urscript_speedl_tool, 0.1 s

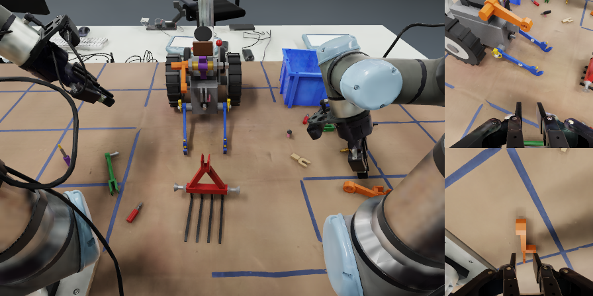R 355 484 417, 40 88 -27, 45 7 89, 26. L -270 350 524, 56 79 25, 44 -3 -90, 22. Camera 562, 1 70 71, 100 -1 0

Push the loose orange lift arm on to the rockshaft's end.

speedl(in_tool([0.006, 0.001, 0.081, -0.04, 0.03, -0.05]), a=5) # right
rq_move(179) # right
speedl(in_tool([0.000, 0.000, 0.000, 0.00, 0.00, 0.00]), a=5) # left
rq_move(191) # left
